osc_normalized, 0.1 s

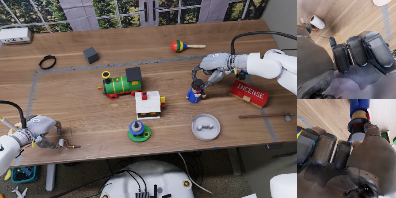R 519 -286 118, -12 23 -97, -93 -38 2, 29, tips -45 -150 226, -43 -190 227, -17 -148 123, 4 -150 118, 19 -160 112. L 406 312 53, -3 7 -100, 100 -5 -4, 45, tips -73 132 225, -72 189 225, -34 144 125, -13 145 122, 3 153 113. Camera 44 12 879, 50 -9 -86, -17 -98 0

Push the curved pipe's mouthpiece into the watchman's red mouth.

[-0.014, 0.035, 0.072, 0.000, 0.000, 0.000, 1.00, 0.000, 0.000, 0.000, 0.000, 0.000, 0.000, 0.000, 0.000, 0.000, 0.000, 0.000, 0.000, 0.000, 0.000, 0.000, 0.000, 0.000, 0.000, 0.000, 0.000, 0.000, -0.01, 0.000, 0.000, 0.000, 0.000, 0.000, 0.000, 0.000, 0.000, 0.000, 0.000, 0.000, 0.000, 0.000, 0.000, 0.000]
